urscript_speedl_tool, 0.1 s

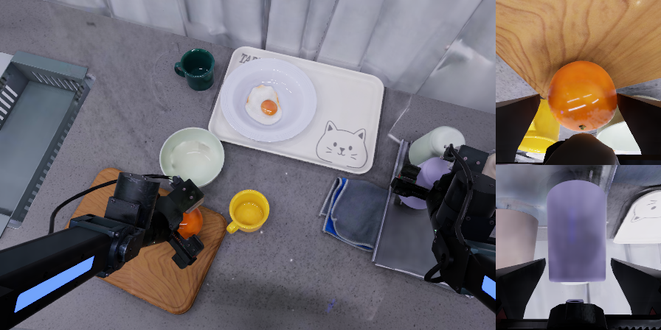R 359 652 224, 29 64 71, -93 0 37, 84. L -125 714 149, 32 91 27, -67 1 74, 84. Camera 778, 1 93 36, 100 -1 0

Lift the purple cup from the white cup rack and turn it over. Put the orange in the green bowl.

speedl(in_tool([-0.001, -0.001, 0.026, 0.00, 0.00, 0.00]), a=5) # right
rq_move(1) # right
speedl(in_tool([-0.001, 0.000, 0.025, 0.00, 0.00, 0.00]), a=5) # left
rq_move(0) # left
